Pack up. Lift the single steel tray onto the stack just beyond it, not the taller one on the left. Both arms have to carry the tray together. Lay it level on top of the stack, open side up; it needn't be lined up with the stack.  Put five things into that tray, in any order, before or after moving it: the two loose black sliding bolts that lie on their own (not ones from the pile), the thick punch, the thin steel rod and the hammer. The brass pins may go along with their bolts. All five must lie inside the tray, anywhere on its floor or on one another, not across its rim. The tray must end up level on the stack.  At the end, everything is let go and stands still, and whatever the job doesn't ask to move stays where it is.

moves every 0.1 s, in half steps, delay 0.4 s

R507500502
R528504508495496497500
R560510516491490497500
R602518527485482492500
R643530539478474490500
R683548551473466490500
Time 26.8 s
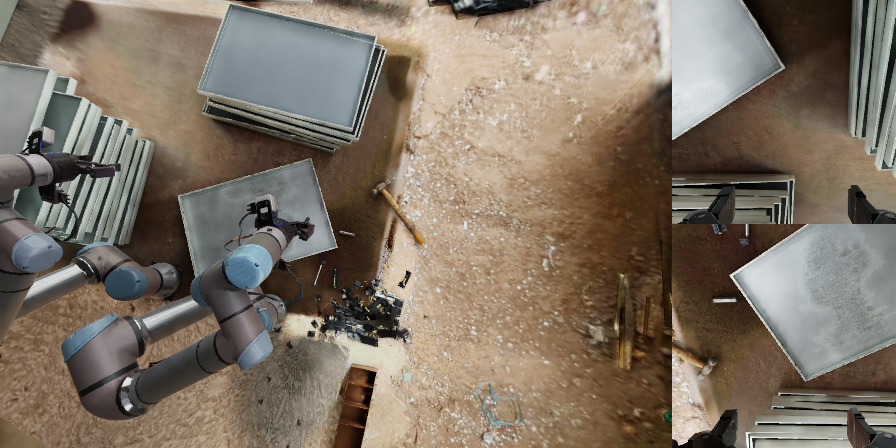C582 R469700286513587547403501526087 L327701326513589543404500529088

R717572559468460487500
R747600564465454489500
R696586551472464490500
R709612551470460493500
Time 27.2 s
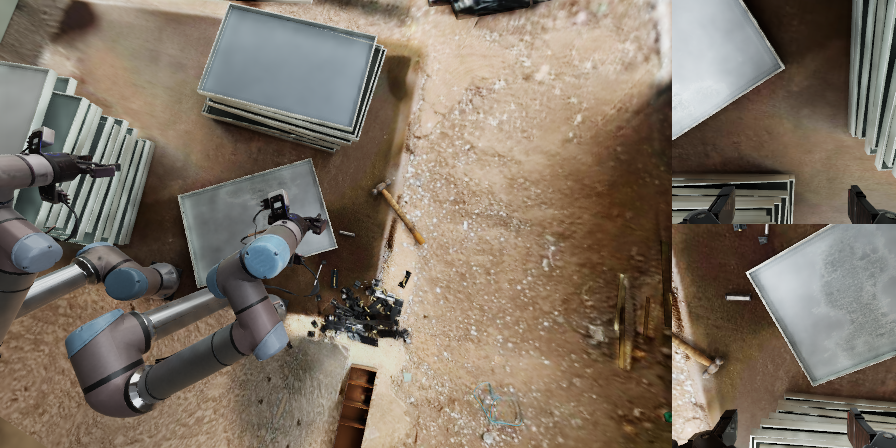C582 R481702290513590542402506518087 L327701326513589543404500529088

R719642552468456494500
R676618541475464496500
R693652541472458497500
R700682539470454497500
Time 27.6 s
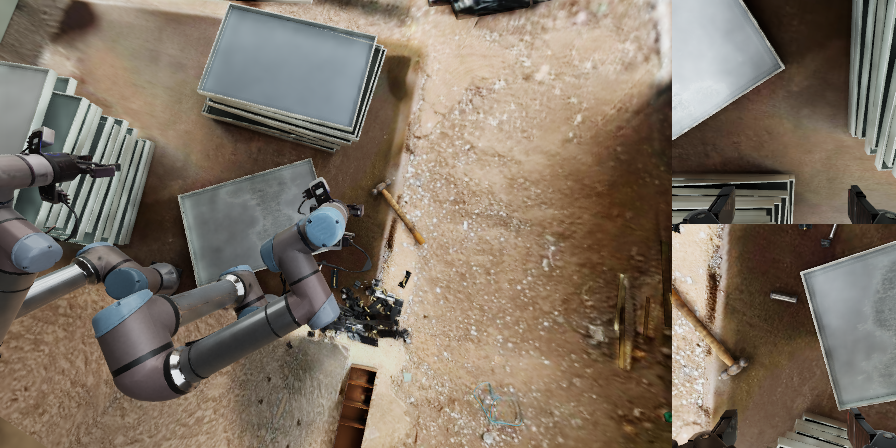C582 R508712297510594531401511500087 L327701326513589543404500529088

R659650529477462499500
R667680527475458500500
R666702523473456502500
R630664516480466502500
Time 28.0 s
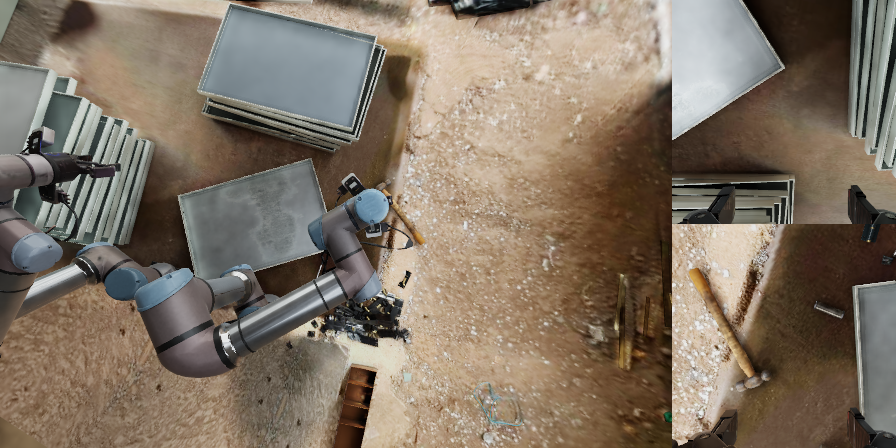C582 R531729302508597521402512481087 L327701326513589543404500529088

R628682512478464503500
R619686509480464502500
R609688506480464504500
R594674503482468504500
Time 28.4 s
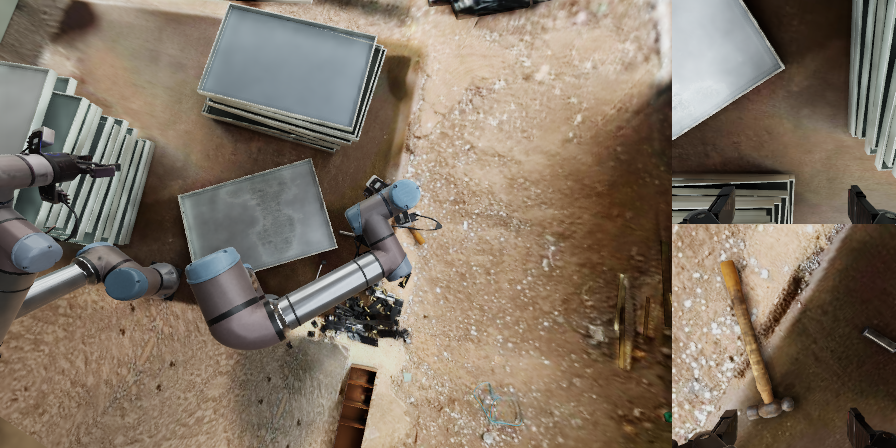C582 R551751305504599512407508463087 L327701326513589543404500529088

R570638500487474504500
R546592499491482503500
R527556499494490502500
R515528499
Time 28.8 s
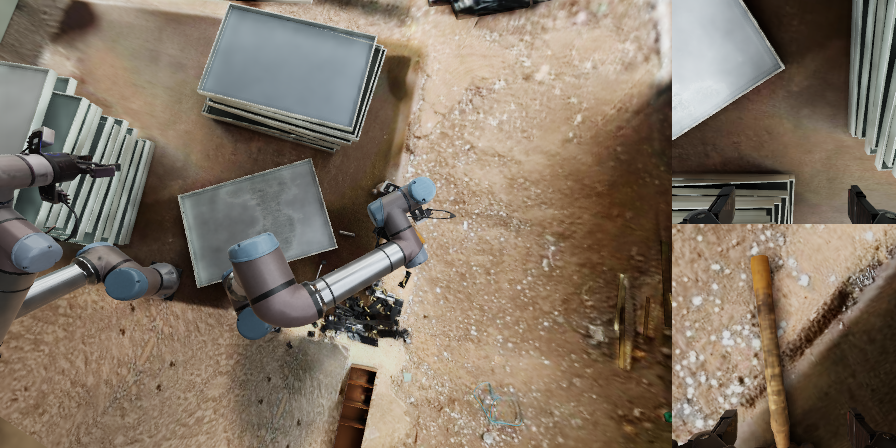C582 R565772306502600504414503450087 L327701326513589543404500529088

R508514499
R506506500
R504504499
hold
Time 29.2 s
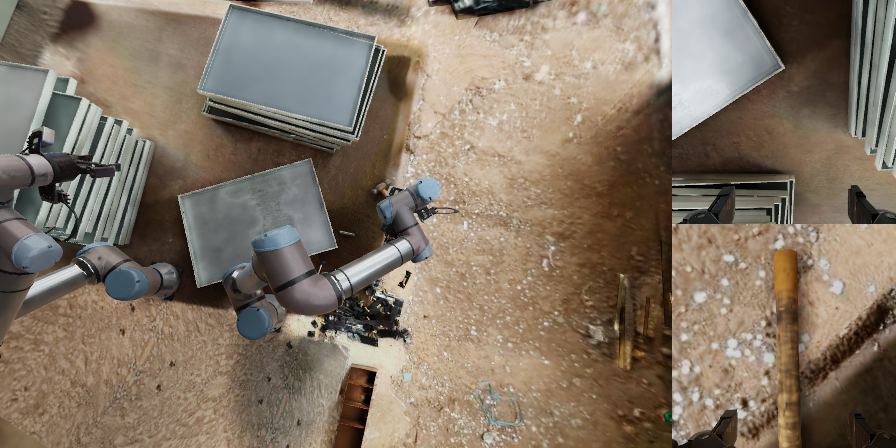C582 R570783306500600500417500444087 L327701326513589543404500529088

hold
hold
hold
hold
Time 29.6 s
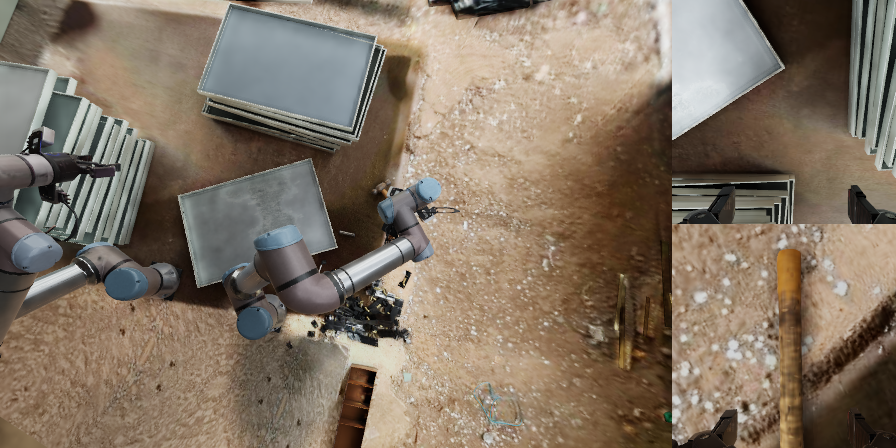C582 R570784306500600500418500443087 L327701326513589543404500529088

R496510506500500500462
R492520509500498500462
R487530513500498500462
R485536513
R484540516500498500477
R484542516500498500492
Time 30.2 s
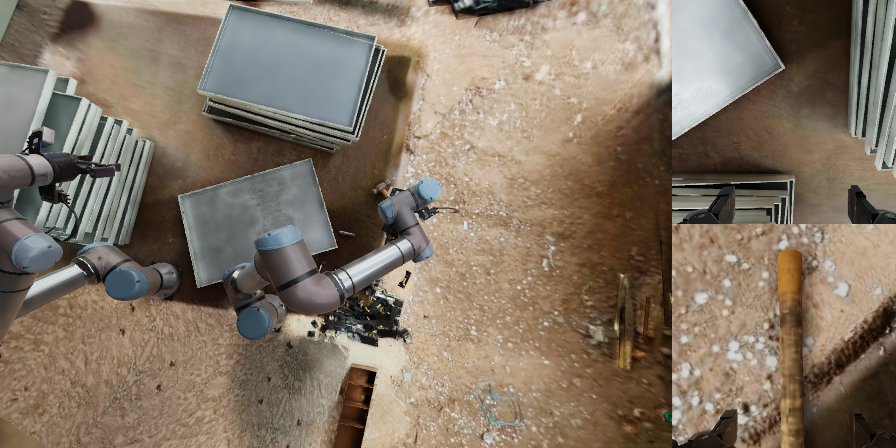C582 R571784306501600500418500443087 L327701326513589543404500529088

R482544516
R484542516
R484542516
R484542516
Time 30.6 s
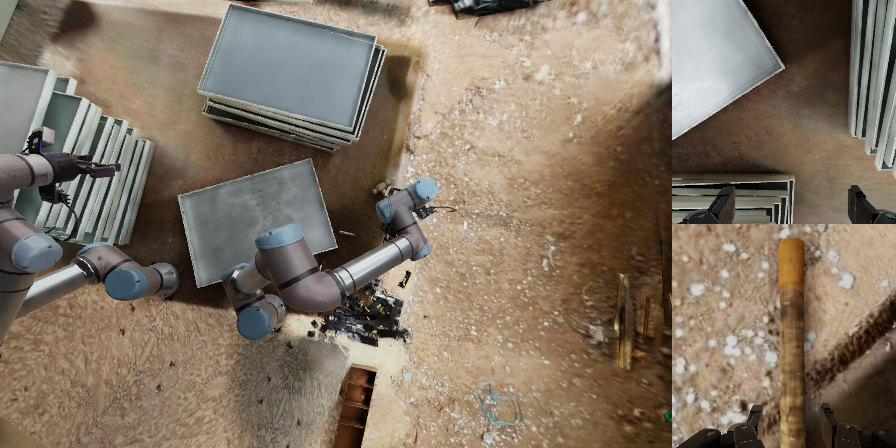C582 R569788308501600500418501443049 L327701326513589543404500529088

R484540516
R487540511
R490538508
R493532504
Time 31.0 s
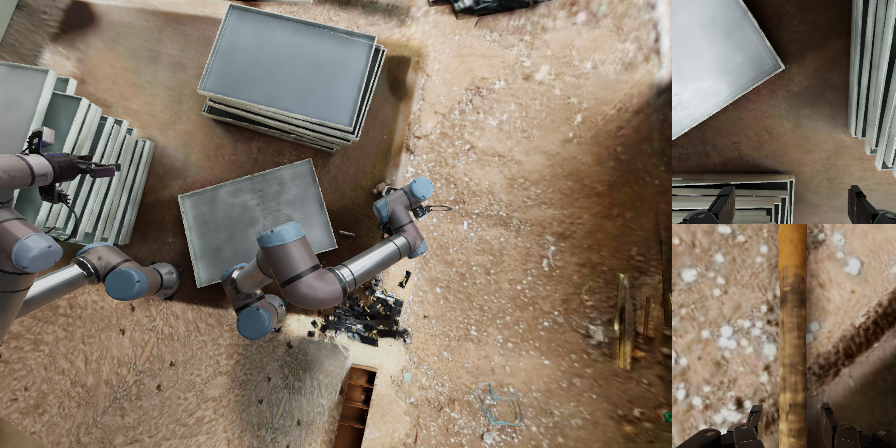C582 R568793310501600500418501442049 L327701326513589543404500529088

R494528502
R496522501
R496516501
R496512501500498500460
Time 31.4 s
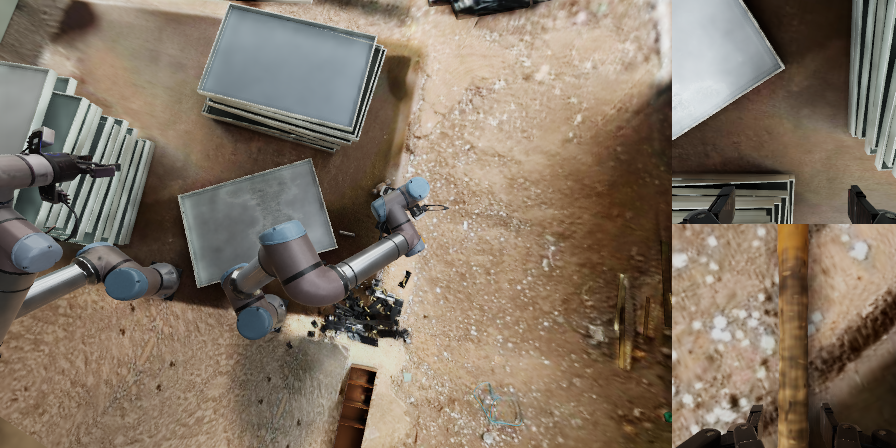C582 R566798311501600500418501442049 L327701326513589543404500529088

R496508501500498500460
R496504501500498500460
hold
R498500501500500500465
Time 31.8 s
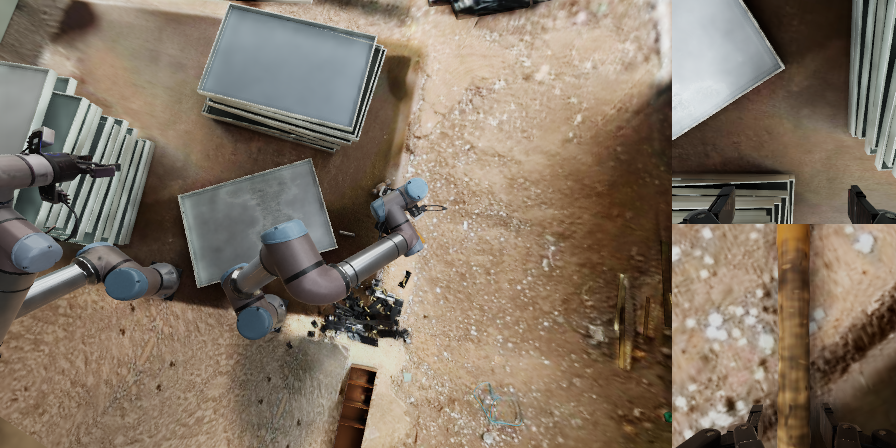C582 R566800311501600500418501442049 L327701326513589543404500529088

R498498501501500502473
R498476501501500502473
R498456501501500502473
R487418498
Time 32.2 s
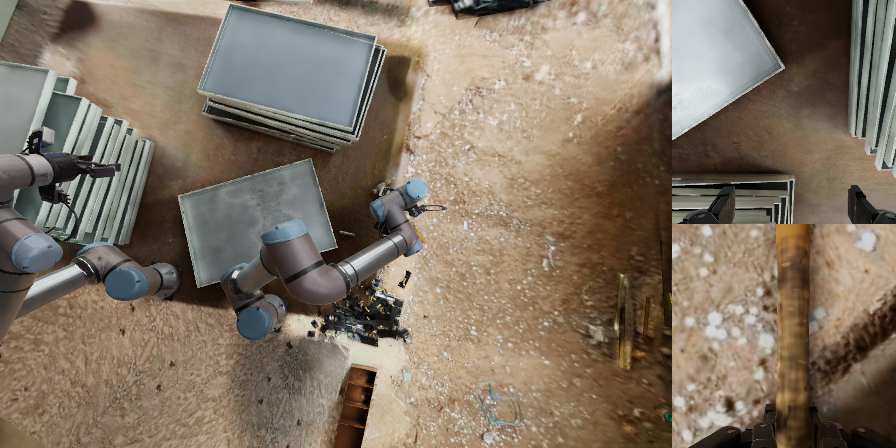C582 R566800311501600500419501442027 L327701326513589543404500529088

R480384498
R458382495
R439388493
R446418495
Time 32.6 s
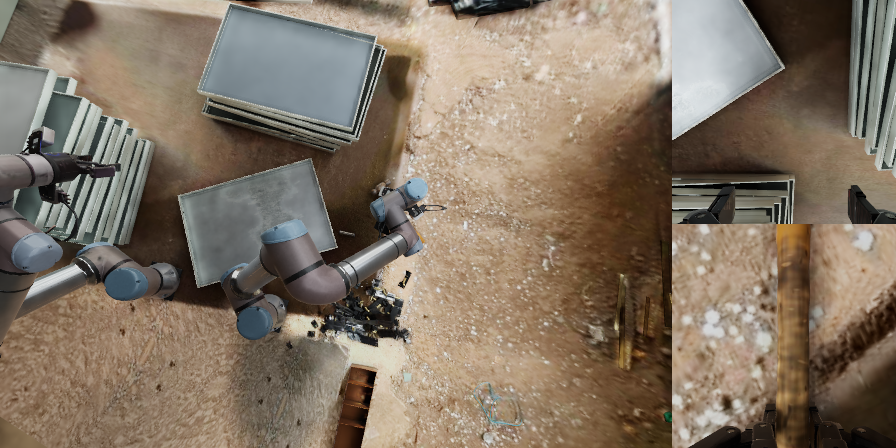C582 R566798311500600500419500442027 L327701326513589543404500529088

R458448495
R476468497
R487482500
R494490500
